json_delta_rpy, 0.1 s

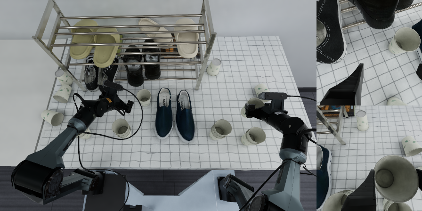R 304 -380 209, 67 3 -74, 3 -100 -2, 72. L 345 193 137, 53 -22 -82, -34 -94 3, 98. Camera 1 -4 869, 41 3 -91, 4 -100 -2

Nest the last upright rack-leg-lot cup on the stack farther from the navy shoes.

{"right": {"position": {"x": -13.6, "y": -5.7, "z": 2.5}, "rotation": {"roll": -0.3, "pitch": 0.2, "yaw": -1.9}, "grip": 0.70}, "left": {"position": {"x": 6.6, "y": -13.6, "z": -2.6}, "rotation": {"roll": -0.2, "pitch": 0.1, "yaw": -0.8}, "grip": 1.00}}
